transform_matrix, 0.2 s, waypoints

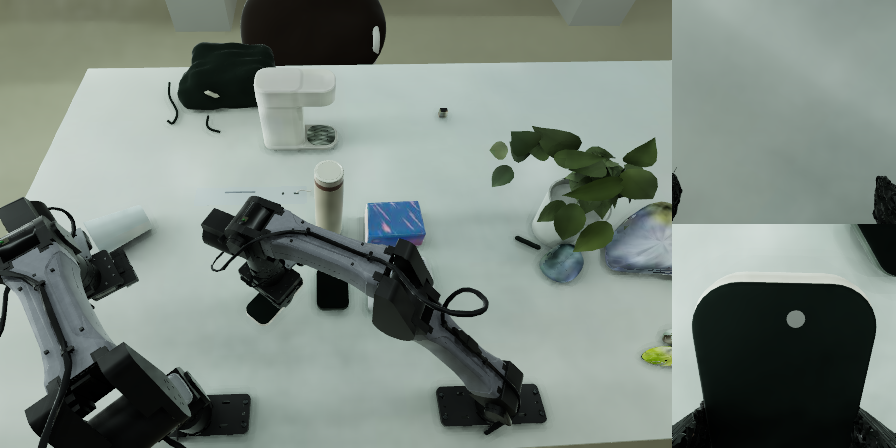R 209 132 80, -2 -4 -100, -63 -77 4, 59. L 184 434 159, 19 16 -97, 55 -83 -3, 93. Camera -118 35 826, 55 -3 -83, -4 -100 2
right matrix: 0.775 -0.631 -0.024 0.209 -0.632 -0.774 -0.037 0.132 0.004 0.044 -0.999 0.080; gripper: 0.059
left matrix: 0.811 0.554 0.189 0.184 0.531 -0.832 0.159 0.434 0.246 -0.028 -0.969 0.159; gripper: 0.093

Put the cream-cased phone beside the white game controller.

right matrix: 0.822 -0.570 0.021 0.231 -0.570 -0.821 0.040 0.102 -0.005 -0.045 -0.999 0.120; gripper: 0.018
left matrix: 0.811 0.554 0.189 0.184 0.531 -0.832 0.159 0.433 0.246 -0.028 -0.969 0.160; gripper: 0.094
